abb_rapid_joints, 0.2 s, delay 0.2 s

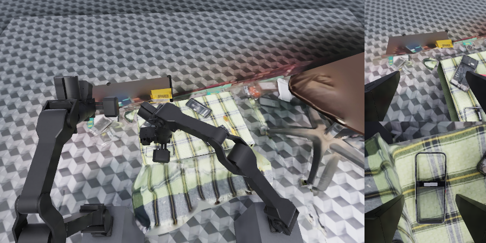R joints 54 137 124 -67 -7 -35, 283 110 51, 0 21 -98, 100 -1 0, 66. L joints -1 70 73 -46 1 0, 349 307 263, 74 -2 -67, -2 -100 0, 86. Camera -122 8 862, 54 1 -84, -2 -100 -3
T_ROB_R: MoveAbsJ [53.6,137.4,124.3,-67.2,-7.2,-35.0], vmax, fine, tool0;
T_ROB_R: g_MoveTo 65.8;
T_ROB_L: MoveAbsJ [-0.5,70.2,73.5,-45.6,0.5,0.4], vmax, fine, tool0;
T_ROB_L: g_MoveTo 86.0;

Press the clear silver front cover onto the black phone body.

T_ROB_R: MoveAbsJ [53.4,138.0,118.6,-60.7,-7.2,-35.4], vmax, fine, tool0;
T_ROB_R: g_MoveTo 66.6;
